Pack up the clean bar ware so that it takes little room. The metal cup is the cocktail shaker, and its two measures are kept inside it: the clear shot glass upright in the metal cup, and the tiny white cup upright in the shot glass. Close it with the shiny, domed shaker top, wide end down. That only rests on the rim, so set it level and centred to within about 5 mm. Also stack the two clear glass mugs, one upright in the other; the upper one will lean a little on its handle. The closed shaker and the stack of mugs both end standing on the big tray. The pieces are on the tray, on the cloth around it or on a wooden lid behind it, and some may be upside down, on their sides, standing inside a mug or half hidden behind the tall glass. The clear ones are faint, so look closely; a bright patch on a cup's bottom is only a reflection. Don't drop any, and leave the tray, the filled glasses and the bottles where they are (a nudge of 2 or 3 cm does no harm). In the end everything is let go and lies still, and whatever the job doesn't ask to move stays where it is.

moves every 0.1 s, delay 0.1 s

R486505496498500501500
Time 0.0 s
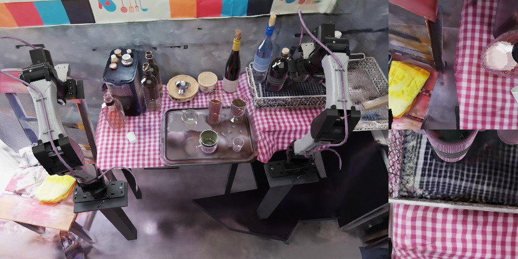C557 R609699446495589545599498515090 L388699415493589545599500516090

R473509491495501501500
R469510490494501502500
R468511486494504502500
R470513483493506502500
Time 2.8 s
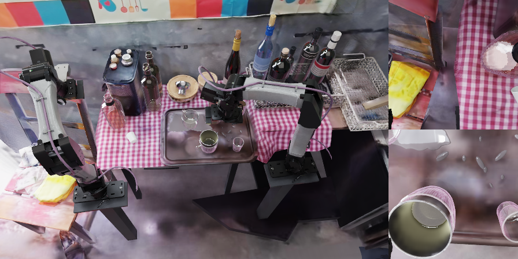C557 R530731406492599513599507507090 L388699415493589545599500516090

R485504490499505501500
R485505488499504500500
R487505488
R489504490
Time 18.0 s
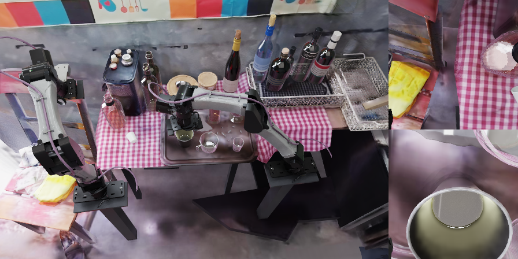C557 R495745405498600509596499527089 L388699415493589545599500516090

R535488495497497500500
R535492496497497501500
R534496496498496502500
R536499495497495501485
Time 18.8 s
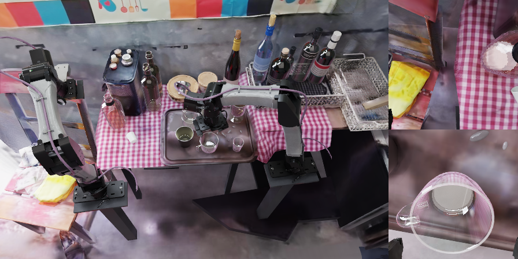C557 R521740402500600504595499531075 L388699415493589545599500516090

R534501497498496500500
R536500497498495500500
R535500497498495501500
R536503497498495500500
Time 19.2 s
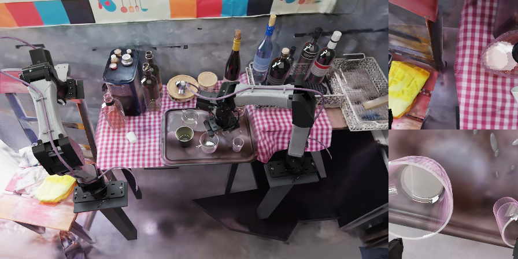C557 R533740401500600502594499534075 L388699415493589545599500516090

R524503498499496500500
R518503497499496500500
R515505497499497500500
R518506497498497499500
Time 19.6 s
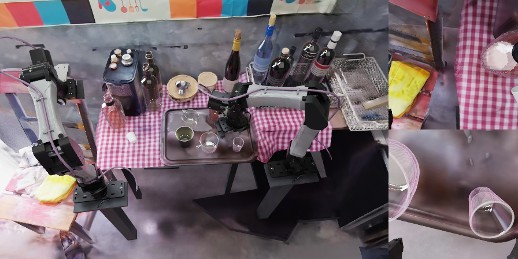C557 R542740400500600501593500536075 L388699415493589545599500516090

R517504498
R513503498
R510503498
R509503498
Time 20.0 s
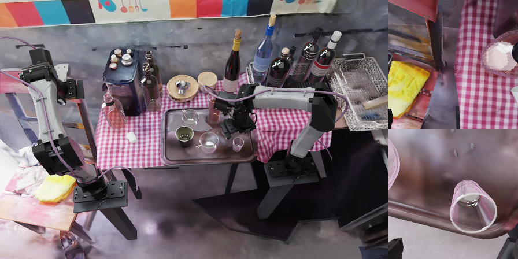C557 R547741399500600501593500537075 L388699415493589545599500516090

R508503499
R509503499
R509503499499498500500
R506503499
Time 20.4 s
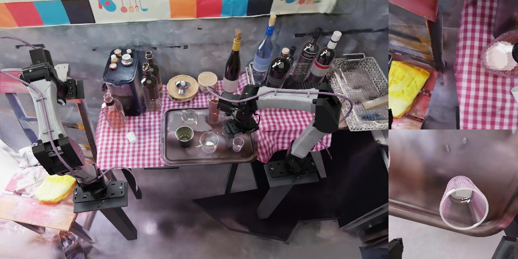C557 R550741399500600500593500538075 L388699415493589545599500516090

R503502499
hold
R500502500
R500502500
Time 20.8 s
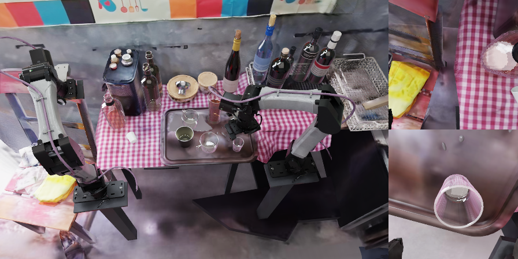C557 R551741399499600501592500538075 L388699415493589545599500516090

R500502500
R500502500
R500502500
hold
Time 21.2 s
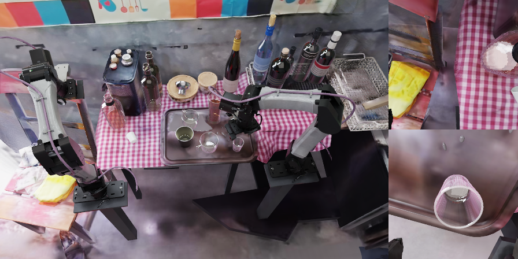C557 R551741399499600501592501539075 L388699415493589545599500516090

hold
hold
hold
hold
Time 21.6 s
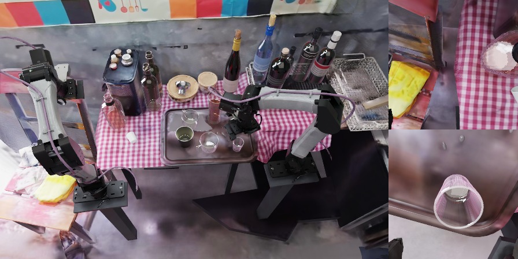C557 R551742399499600500592500539075 L388699415493589545599500516090

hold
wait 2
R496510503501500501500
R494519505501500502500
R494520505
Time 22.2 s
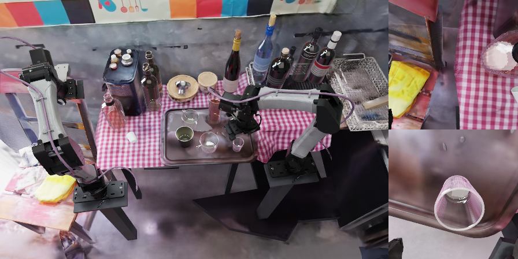C557 R551742399500600500592500539075 L388699415493589545599500516090

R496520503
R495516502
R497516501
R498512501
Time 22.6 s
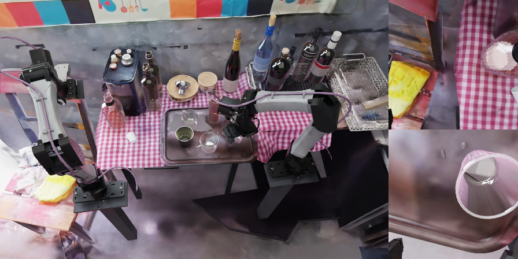C557 R551749400500600500592500539075 L388699415493589545599500516090

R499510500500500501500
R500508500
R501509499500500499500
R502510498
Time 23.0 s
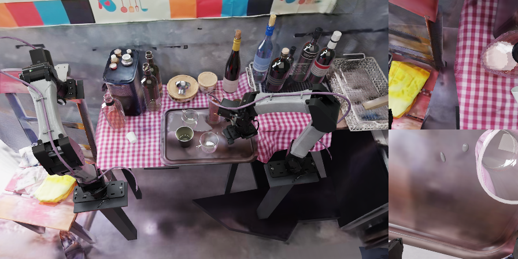C557 R551752400499600500592501539075 L388699415493589545599500516090

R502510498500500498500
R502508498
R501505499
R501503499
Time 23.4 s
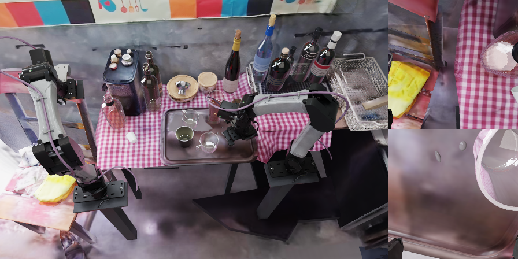C557 R551755399501600499592500539075 L388699415493589545599500516090

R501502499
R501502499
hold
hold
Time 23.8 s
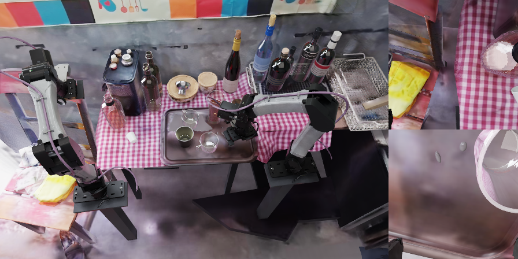C557 R551755399500600500592500539075 L388699415493589545599500516090

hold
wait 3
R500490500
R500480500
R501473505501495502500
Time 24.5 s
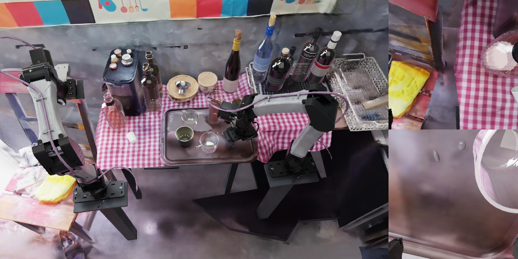C557 R552755399501600499592499539075 L388699415493589545599500516090

R500468510503490504500
R503474515506484506500
R505480518507479506500
R506485520509476506500
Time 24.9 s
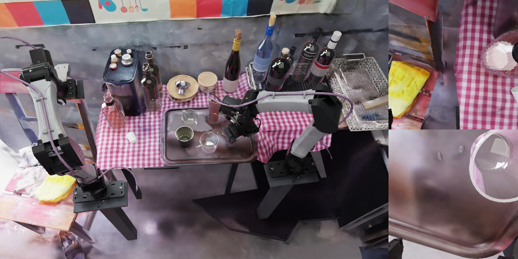C557 R552749401498600501589502545075 L388699415493589545599500516090

R507488521510474506500
R505492515508480504500
R502492515508481504500
R500492515508482505500
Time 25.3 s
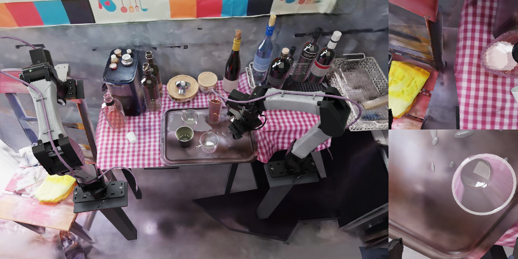C557 R555747406492600506579502561075 L388699415493589545599500516090

R502492515508482505500
R500492512507486505500
R499492511506487504500
R499493511506487504500
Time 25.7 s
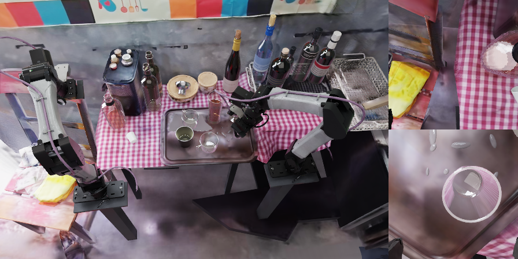C557 R556746409489599509570502571075 L388699415493589545599500516090

R500492512506487504500
R499491511506486505500
R498492509505488505500
R497493506504491504500
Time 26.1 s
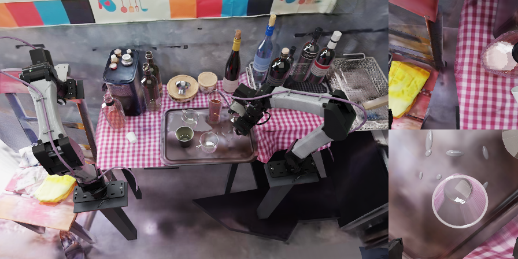C557 R557745413486598512563500577075 L388699415493589545599500516090

R496494503503494504500
R496494501502496504500
R496495501502497504500
R496495501502497503500
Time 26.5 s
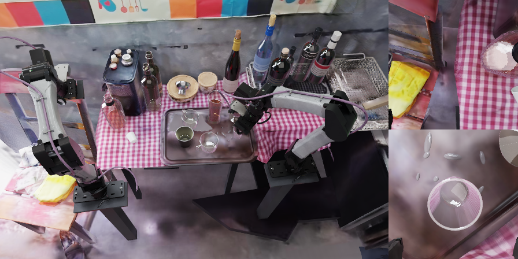C557 R557745413485598513560499580075 L388699415493589545599500516090

R496495501501498503500
R497497501
R498498501
R499498501
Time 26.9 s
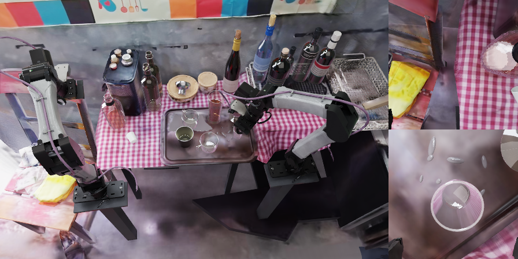C557 R556744413483598513558499581075 L388699415493589545599500516090

R499498501
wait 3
R494507505501500501500
R489513509502500502500
R489515509
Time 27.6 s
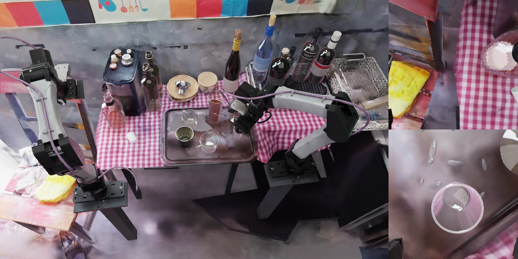C557 R555744414481597514558500581075 L388699415493589545599500516090

R492521506
R496521504
R497521503
R498517502
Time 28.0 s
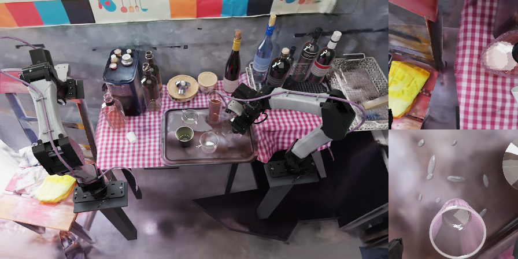C557 R553748416479597515558500581075 L388699415493589545599500516090

R500515501
R501515500
R503517498498500497500
R503517498498500496500
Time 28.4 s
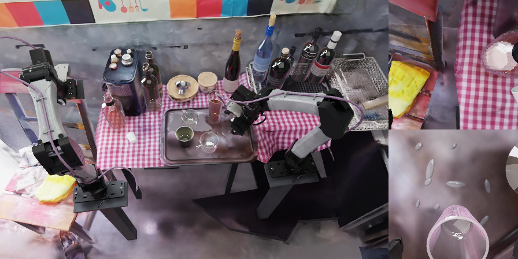C557 R552751417479596516558500581075 L388699415493589545599500516090

R503517498498500496500
R503514498498500497500
R503512498499500497500
R503509498
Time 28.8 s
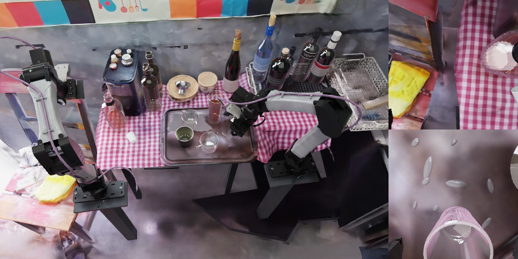C557 R552753417480597515558500581075 L388699415493589545599500516090

R503509498
R504509497498500497500
R504509497498500497500
R504508497
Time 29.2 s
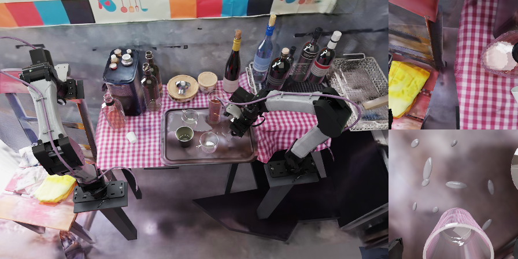C557 R552754417480597515558500581075 L388699415493589545599500516090

R503504498
hold
hold
hold
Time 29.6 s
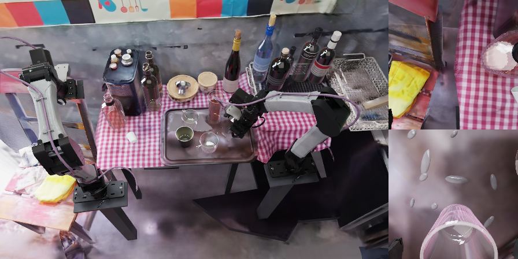C557 R553756416482597513558500581075 L388699415493589545599500516090

R500500500500500500460
R500500501500500500460
R500500500500500500460
R500500500500500500460
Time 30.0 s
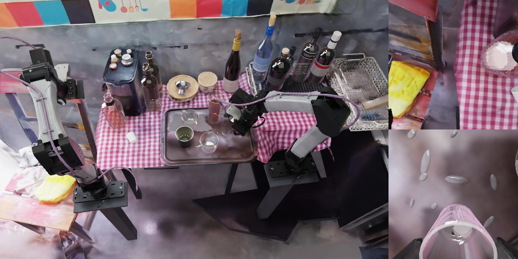C557 R553756416482597513558500581047 L388699415493589545599500516090

R500500500500500500460
R500500500500500500460
R500489500
R500479500
R492465498
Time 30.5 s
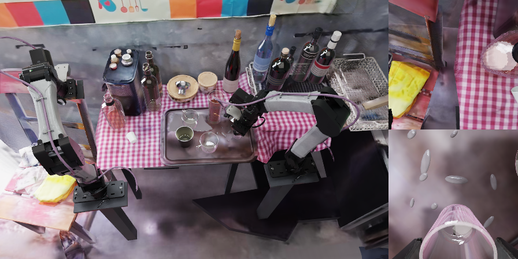C557 R553756416482597513558500581047 L388699415493589545599500516090

R482453496502499501490
R469446493503499502490
R463447486502499501490
R463460488500500499490
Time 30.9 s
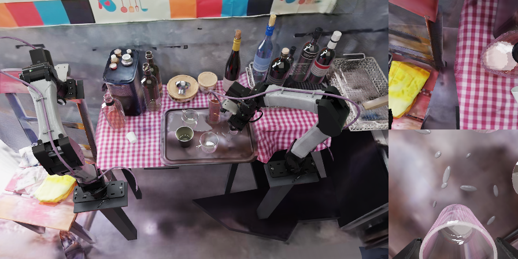C557 R546743415480597514555500584047 L388699415493589545599500516090

R465472492499502498490
R473482496498503497490
R471485497499503497490
R467484498499502498490
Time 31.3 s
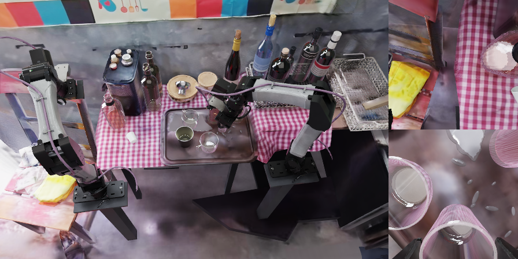C557 R534735412480597512552500585047 L388699415493589545599500516090

R468485498
R465486499500501500490
R465488498
R470489498
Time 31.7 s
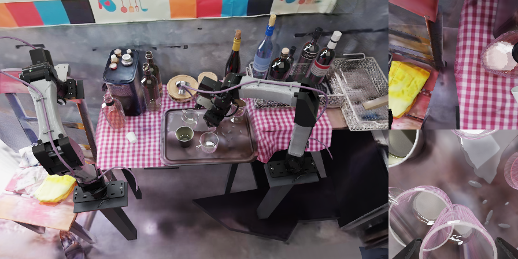C557 R521732411481598510551501586047 L388699415493589545599500516090

R468491497501501500490
R467491497501501499490
R472491498
R473494497
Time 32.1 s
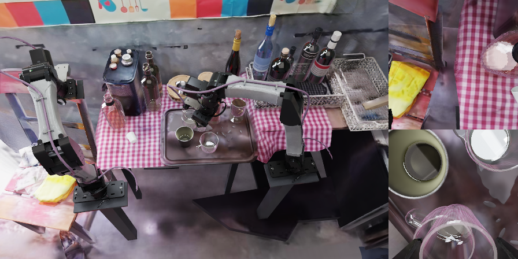C557 R509731410481598510550501587047 L388699415493589545599500516090

R479496497501501499490
R478495497
R483496498
R487496497
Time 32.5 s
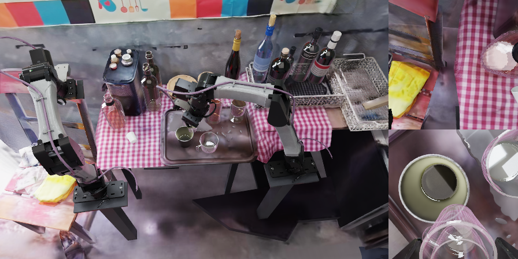C557 R501731409482598509549501587047 L388699415493589545599500516090

R490496498
R489496498
R489496498
R490497498501501499490
